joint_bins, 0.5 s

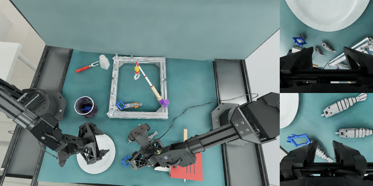R joints 26 21 13 -22 38 93, -170 -23 48, 7 36 -93, 62 -75 -25, 36. L joints -33 -3 37 32 41 97, -142 136 105, 9 -42 -90, 89 45 -12, 71. Camera -175 -21 802, 36 2 -93, 7 -100 1

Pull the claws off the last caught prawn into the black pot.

147 127 140 77 118 123 130 122 150 117 153 98 167 255
